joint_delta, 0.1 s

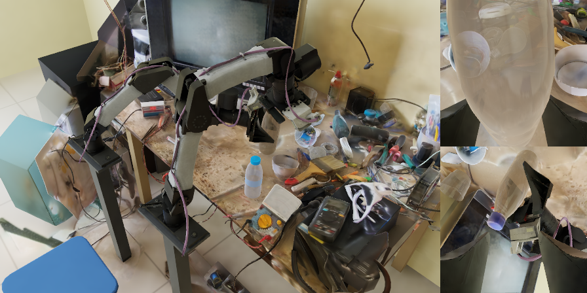R joints -19 102 113 -82 -13 87, 382 -284 274, 37 12 -92, -91 26 -33, 60. L joints -39 138 85 48 21 5, 462 -220 91, 50 -86 -8, -87 -49 -5, 64. Camera -392 -822 894, 54 55 -64, 71 -70 0

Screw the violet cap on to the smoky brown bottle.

R501504497499493497501 L505510517516516473458
